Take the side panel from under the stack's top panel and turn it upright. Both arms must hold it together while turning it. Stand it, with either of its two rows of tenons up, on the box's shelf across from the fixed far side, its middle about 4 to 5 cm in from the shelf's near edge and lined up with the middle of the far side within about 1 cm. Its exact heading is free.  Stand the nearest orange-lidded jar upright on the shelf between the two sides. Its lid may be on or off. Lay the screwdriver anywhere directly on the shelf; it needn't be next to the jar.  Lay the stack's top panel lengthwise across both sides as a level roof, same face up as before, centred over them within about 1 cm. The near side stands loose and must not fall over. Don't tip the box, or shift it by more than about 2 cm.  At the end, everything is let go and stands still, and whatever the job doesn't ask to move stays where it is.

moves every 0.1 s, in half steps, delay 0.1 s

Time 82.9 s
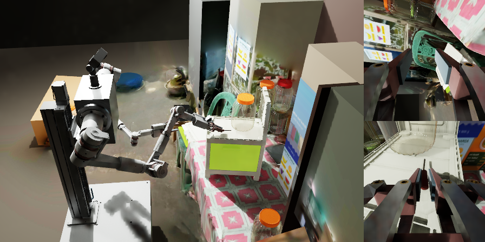C534 R565780645586549515516501401011e466782562 L497826718584516551498597474038e366809736 E489543

hold
hold
hold
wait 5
R500498500500500500514
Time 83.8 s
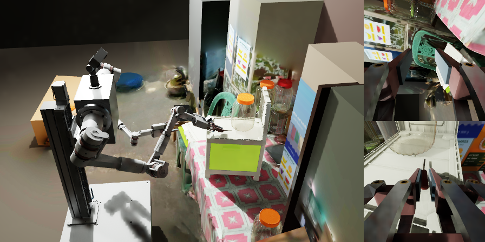C534 R565780645586549514516501401012e467782562 L497826718584516551498597474038e366809736 E489543

R498498500500500500507
R496488498500500500514
R494480499500500500509
R490466499502500500509
